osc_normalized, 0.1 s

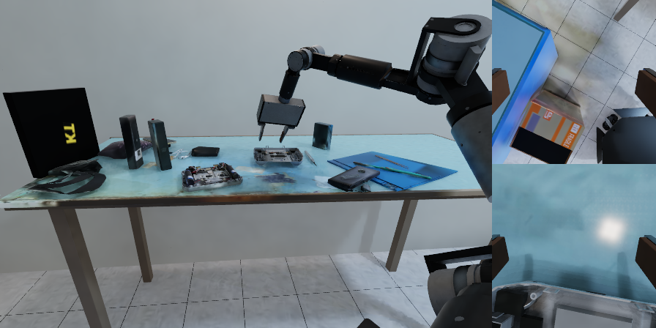R 738 -603 61, 45 -12 -88, -48 -87 -13, 73. L 538 428 217, 31 -2 -95, -4 -100 1, 74. Base. Head -36 22. Camera 110 -26 291, 75 -55 -37, -59 -81 0

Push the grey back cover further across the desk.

[0.000, -0.004, -0.004, 0.006, 0.001, -0.020, -0.99, 0.000, 0.000, 0.000, 0.000, 0.000, 0.000, -1.00, 0.000, 0.000, 0.000, 0.000, 0.000]
